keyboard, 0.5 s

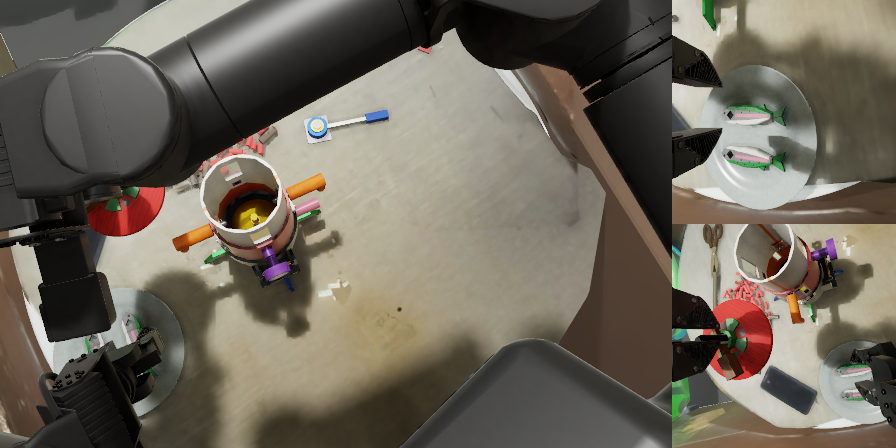R -230 669 192, -5 97 25, -98 0 -21, 12. L -264 916 44, -14 93 34, -92 1 -39, 41. Camera 1005, 0 98 22, 100 0 0

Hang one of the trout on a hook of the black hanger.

R> e3 x12 L> a4 f14 s3 k4 l2
